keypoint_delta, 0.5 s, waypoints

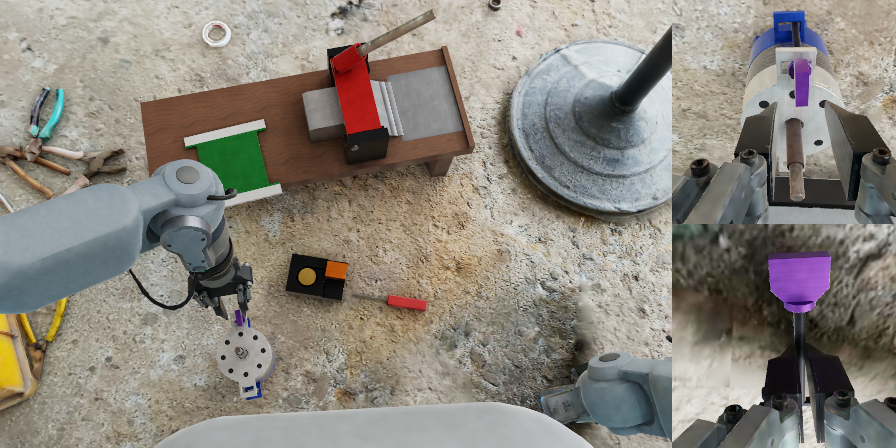R 421 1177 60, 19 98 6, -27 0 96, 6. L -156 1025 171, 8 95 -30, 98 -2 18, 26. Camera 1197, 0 96 29, 100 0 0

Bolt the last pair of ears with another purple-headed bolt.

R466453517473504519477501508 L512480479546496547510517547
